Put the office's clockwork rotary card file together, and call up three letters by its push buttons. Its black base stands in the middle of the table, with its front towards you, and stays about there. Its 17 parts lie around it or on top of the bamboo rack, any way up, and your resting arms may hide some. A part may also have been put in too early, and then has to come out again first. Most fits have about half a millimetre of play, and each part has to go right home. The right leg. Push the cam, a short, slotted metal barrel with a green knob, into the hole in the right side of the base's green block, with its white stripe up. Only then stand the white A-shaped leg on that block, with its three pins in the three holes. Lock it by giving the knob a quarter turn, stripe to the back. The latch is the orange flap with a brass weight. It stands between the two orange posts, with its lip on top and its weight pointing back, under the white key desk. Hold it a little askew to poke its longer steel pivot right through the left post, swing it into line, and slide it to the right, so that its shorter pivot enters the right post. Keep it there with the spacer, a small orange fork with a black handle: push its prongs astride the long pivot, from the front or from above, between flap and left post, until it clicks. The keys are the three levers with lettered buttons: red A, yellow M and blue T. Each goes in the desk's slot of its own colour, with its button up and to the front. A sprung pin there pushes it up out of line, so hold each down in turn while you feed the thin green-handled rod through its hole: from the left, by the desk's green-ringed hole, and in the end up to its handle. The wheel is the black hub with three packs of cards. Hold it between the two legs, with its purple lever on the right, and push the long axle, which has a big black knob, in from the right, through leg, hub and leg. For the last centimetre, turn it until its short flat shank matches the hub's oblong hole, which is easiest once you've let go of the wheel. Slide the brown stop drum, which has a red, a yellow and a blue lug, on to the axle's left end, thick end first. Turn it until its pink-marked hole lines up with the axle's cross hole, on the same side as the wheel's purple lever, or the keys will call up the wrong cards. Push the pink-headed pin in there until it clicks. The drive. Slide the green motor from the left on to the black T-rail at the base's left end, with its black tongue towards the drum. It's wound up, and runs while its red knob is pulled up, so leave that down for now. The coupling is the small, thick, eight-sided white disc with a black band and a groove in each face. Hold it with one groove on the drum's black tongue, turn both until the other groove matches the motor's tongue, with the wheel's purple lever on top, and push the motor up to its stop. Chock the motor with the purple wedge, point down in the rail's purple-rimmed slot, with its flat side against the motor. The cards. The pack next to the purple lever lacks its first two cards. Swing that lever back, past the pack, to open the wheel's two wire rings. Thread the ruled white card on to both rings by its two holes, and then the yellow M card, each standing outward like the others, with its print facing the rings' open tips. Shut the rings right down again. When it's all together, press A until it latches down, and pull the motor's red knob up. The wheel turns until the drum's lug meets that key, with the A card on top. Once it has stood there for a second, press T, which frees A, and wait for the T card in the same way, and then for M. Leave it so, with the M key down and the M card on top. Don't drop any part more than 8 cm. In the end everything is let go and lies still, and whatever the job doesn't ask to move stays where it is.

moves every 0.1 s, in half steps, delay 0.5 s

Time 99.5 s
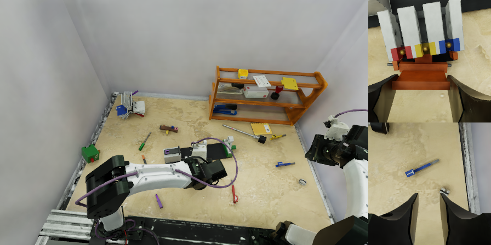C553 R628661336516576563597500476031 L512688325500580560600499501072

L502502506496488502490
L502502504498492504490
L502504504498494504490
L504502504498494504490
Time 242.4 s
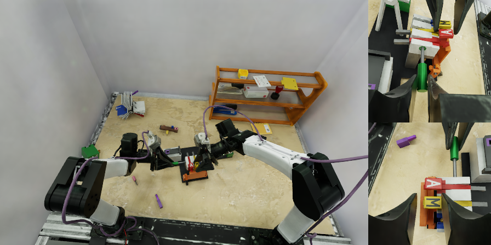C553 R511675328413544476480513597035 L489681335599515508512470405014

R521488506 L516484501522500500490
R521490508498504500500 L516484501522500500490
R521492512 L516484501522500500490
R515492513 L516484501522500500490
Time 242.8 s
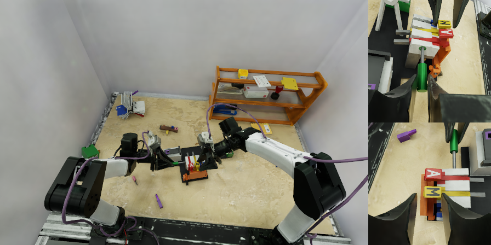C553 R514674329414545476480513597035 L489681335599515508512471405014

R511492513 L516484501522500500490
R507494510 L516484501522500500490
R507496510 L516484501522500500490
R507496510 L516484501522500500490
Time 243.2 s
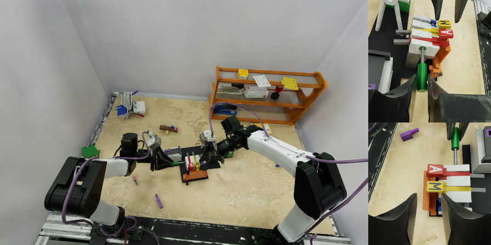C553 R516673329414545475480516597035 L489681335599515508512471405014

R507496510 L516484501522500500490
R507496510 L516486501522500500490
R504498506 L516484501522500500490
L516484501522500500490
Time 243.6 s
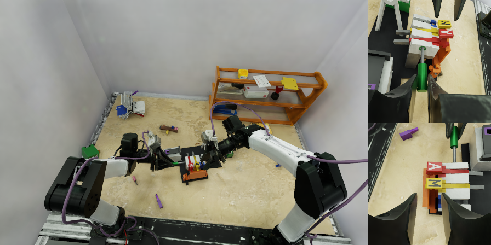C553 R517673330414545475480516597035 L489681335599515508512471405014

L516484501522500500490
L516484501522500500490
L516484501522500500490
L516484501522500500490
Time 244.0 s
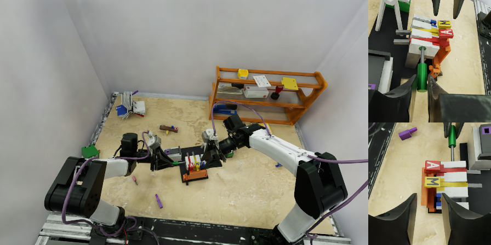C553 R518672331414545476481515597035 L489681335599515508512471405014

R517502507502510498512 L516484501522500500490
R531506514504520498512 L516486501522500500490
R559512514504532496509 L516484501522500500490
R581524508500540494500 L516484501522500500490
R575528506497536492500 L516484501522500500490
R577534508497538492500 L516484501522500500490
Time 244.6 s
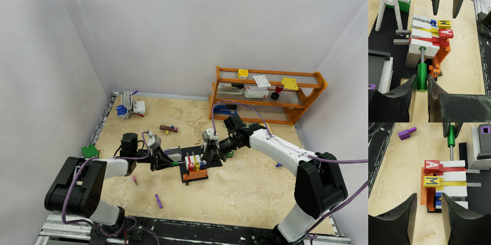C553 R518672331414545477481515597036 L489681335599515508512471405014

R579536508497540490500 L516484501522500500490
R573538504495536490500 L516484501522500500490
R577536506497540490500 L516486501522500500490
R579536508497540490500 L516484501522500500490
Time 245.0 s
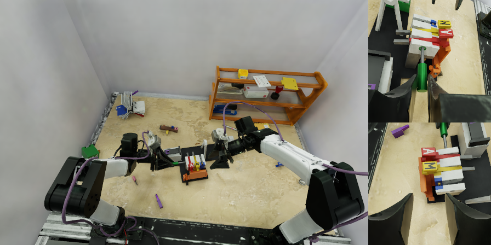C553 R527671332411544489494512599046 L489681335599515508512471405014

R572540502495536490500 L516484501522500500490
R579538506495538492500 L516484501522500500490
R581538508497540492500 L516484501522500500490
R572540502495536492500 L516484501522500500490
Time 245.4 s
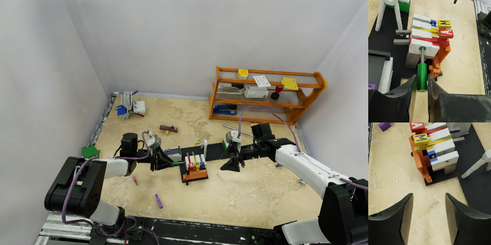C553 R539673333411545507513512598046 L489681335599515508512471405014

R579538504495538492500 L516484501522500500490
R581538506495540492500 L516484501522500500490
R572538502493536492500 L516484501522500500490
R580540502493540492500 L516486501522500500490
